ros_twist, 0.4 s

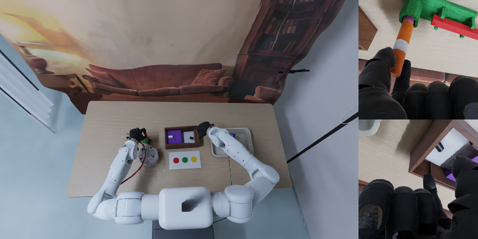R 497 -143 149, -15 50 -86, -99 -3 16, 40, tips 2 -125 192, 3 -172 195, -5 -135 119, 4 -134 105, 26 -135 103. L 522 240 124, 23 -73 -65, 95 33 -3, 15, tips 21 138 189, 21 165 184, -2 143 106, 14 142 90, 39 133 86. Camera -103 27 1410, 50 -2 -87, -4 -100 0

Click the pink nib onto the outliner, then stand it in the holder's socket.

right_twist: {linear: {x: 0.000, y: 0.000, z: 0.000}, angular: {x: 0.00, y: 0.00, z: 0.00}}
right_gripper: {position: 0.043}
right_thumb: {thumb_x: 0.000, thumb_y: 0.000, thumb_z: 0.000}
right_index: {index_x: 0.000, index_y: 0.000, index_z: 0.000}
right_middle: {middle_x: 0.000, middle_y: 0.000, middle_z: 0.000}
right_ring: {ring_x: 0.000, ring_y: 0.000, ring_z: 0.000}
right_little: {little_x: 0.000, little_y: 0.000, little_z: 0.000}
left_twist: {linear: {x: 0.001, y: 0.001, z: -0.005}, angular: {x: 0.01, y: 0.00, z: 0.00}}
left_gripper: {position: 0.035}
left_thumb: {thumb_x: 0.000, thumb_y: 0.000, thumb_z: 0.000}
left_index: {index_x: 0.000, index_y: 0.000, index_z: 0.000}
left_middle: {middle_x: 0.000, middle_y: 0.000, middle_z: 0.000}
left_ring: {ring_x: 0.000, ring_y: 0.000, ring_z: 0.000}
left_little: {little_x: 0.000, little_y: 0.000, little_z: 0.000}
